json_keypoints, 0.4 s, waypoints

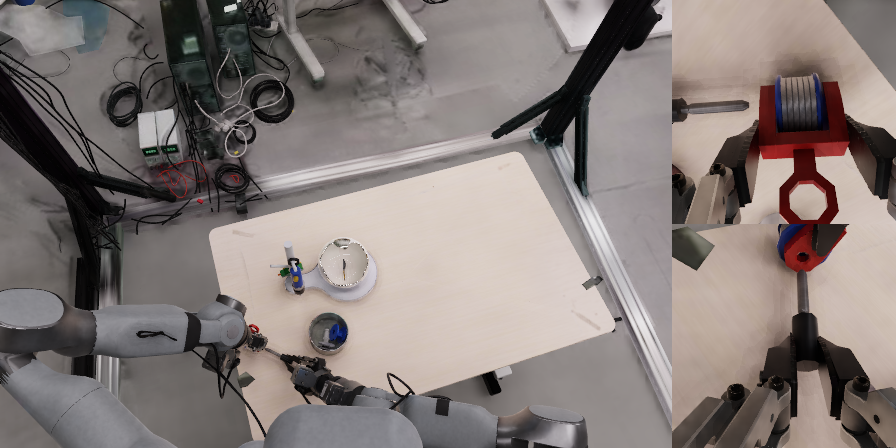R 320 123 18, 48 66 -58, 88 -33 35, 16. L 363 215 40, 21 -10 -97, 35 94 -2, 50. Camera 35 15 1315, 46 1 -89, 6 -100 2
{"right": {"points": [262.8, 44.3, 87.4, 304.3, 129.4, 11.5, 336.3, 117.3, 24.2]}, "left": {"points": [338.0, 226.1, 156.8, 375.6, 247.4, 39.5, 350.9, 181.8, 40.7]}}

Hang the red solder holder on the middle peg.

{"right": {"points": [265.5, 47.6, 85.3, 315.8, 132.2, 16.0, 333.2, 125.3, 23.1]}, "left": {"points": [338.1, 226.2, 156.4, 368.3, 227.8, 39.3, 358.2, 201.1, 39.8]}}
